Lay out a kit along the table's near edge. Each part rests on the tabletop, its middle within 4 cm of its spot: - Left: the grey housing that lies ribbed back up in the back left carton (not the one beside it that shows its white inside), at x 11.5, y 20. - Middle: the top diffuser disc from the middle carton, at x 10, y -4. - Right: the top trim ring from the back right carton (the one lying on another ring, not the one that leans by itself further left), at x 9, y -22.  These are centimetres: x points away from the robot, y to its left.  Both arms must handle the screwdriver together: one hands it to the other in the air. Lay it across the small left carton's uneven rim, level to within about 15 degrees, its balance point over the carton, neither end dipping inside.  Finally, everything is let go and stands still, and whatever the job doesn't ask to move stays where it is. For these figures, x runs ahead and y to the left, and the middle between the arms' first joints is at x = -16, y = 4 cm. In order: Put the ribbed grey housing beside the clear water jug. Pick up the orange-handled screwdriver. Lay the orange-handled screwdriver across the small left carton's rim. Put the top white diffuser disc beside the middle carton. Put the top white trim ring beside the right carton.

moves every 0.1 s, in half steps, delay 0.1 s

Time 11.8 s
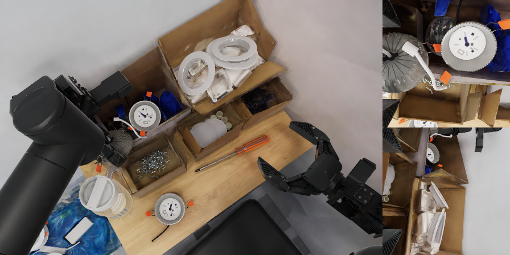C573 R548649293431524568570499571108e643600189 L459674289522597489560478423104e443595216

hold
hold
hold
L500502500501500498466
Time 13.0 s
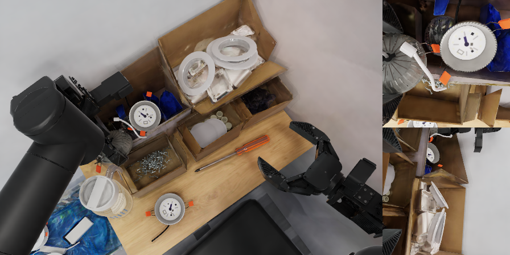C573 R548649293431524568570499571108e643600189 L459674289523597489560477423091e443595216

hold
L500482496
L501462494
L508446488508500497490
L516440481515502496490
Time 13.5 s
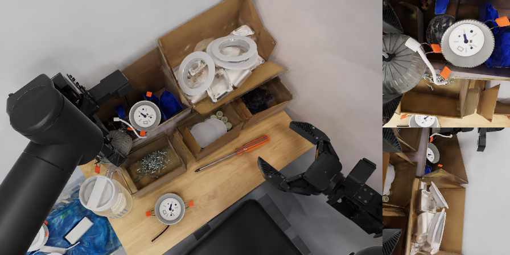C573 R548649293431524568570499571108e643600189 L460668287523597490560478423091e441593213

L529450465519502494490
L542460456521504493490
L535478462516502495490
L538490461514502494490
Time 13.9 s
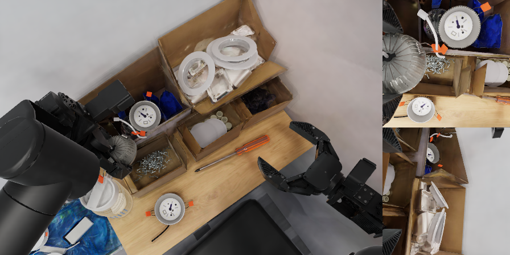C573 R548649293431524568570499571108e643600189 L466660280527596502558486420091e434594201

L542498452516502495490
L543500446516504495490
L548500446516504495490
L549500444517502493490
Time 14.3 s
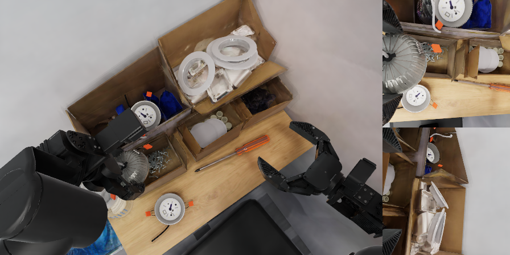C573 R548649293431524568570499571108e643600189 L474660271530595513556494418091e432600189

L546500445515502492490
L536508442513500496490
L532516438513500497490
L527518438511500496490
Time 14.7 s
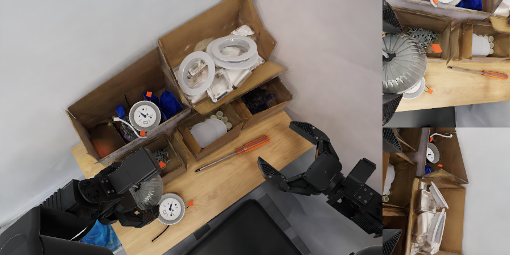C573 R548649293431524568570499571108e643600189 L482662260533592522556501417091e432607175

L510526440507498499490
L497536440504494502490
L490538444501494503490
L484540447500494504490
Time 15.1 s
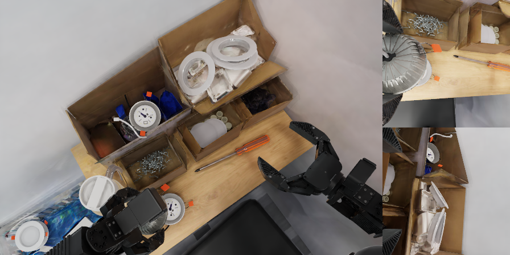C573 R548649293431524568570499571108e643600189 L483668248532591527558504418091e433609160

L476544450499492506490
L478544451498492504490
L476546454497490505490
L473552455496488507490
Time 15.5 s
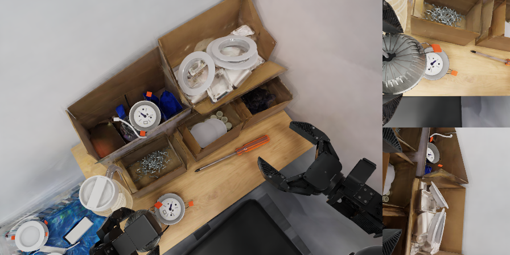C573 R548649293431524568570499571108e643600189 L477677239526592528563506422091e435608149

L479546462496490507490
L474552471495486509490
L471558481496482512490
L481550484495486509490
